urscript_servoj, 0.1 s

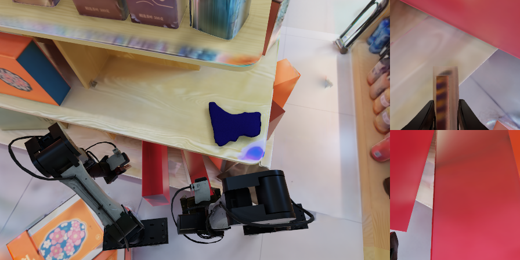R joints 89 108 27 3 46 75, 123 11 202, 72 14 -68, 16 -99 -4, 97. L joints 37 134 53 -12 33 99, 284 329 108, 28 -46 -84, -87 -49 -2, 21. Camera -89 25 1103, 47 -3 -88, -10 -100 -2
servoj([1.5616, 1.8851, 0.4771, 0.0551, 0.8007, 1.3161]) # right
rq_move(3) # right
servoj([0.6389, 2.3465, 0.9192, -0.2009, 0.5683, 1.7262]) # left
rq_move(201) # left

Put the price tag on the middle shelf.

servoj([1.3998, 1.8662, 0.4696, 0.1155, 0.6876, 1.1192]) # right
rq_move(0) # right
servoj([0.6876, 2.1957, 0.8195, -0.2106, 0.5824, 1.5842]) # left
rq_move(243) # left
